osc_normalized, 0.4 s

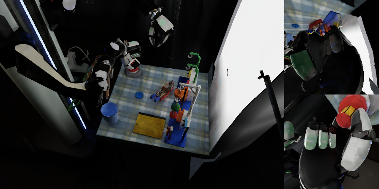R 283 195 56, -16 5 -98, -26 -97 -1, 34, tips 49 107 69, 59 55 80, 27 85 -4, 45 78 -12, 57 81 -32. L 397 282 149, -24 -79 -57, 97 -23 -9, 11, tips 38 -92 71, 40 -59 75, 18 -76 6, 34 -76 -8, 48 -75 -21. Camera 505 -573 815, -13 59 -79, 98 21 0

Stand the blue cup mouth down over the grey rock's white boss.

[0.032, -0.089, 0.170, 0.047, -0.009, 0.027, 0.59, 0.000, 0.000, 0.000, 0.000, 0.000, 0.000, 0.000, 0.000, 0.000, 0.000, 0.000, 0.000, 0.000, 0.000, 0.000, -0.085, -0.161, -0.038, -0.190, 0.239, 0.061, 0.45, -0.001, -0.016, 0.005, 0.002, 0.018, 0.008, 0.000, 0.000, 0.000, 0.000, 0.000, 0.000, 0.000, 0.000, 0.000]
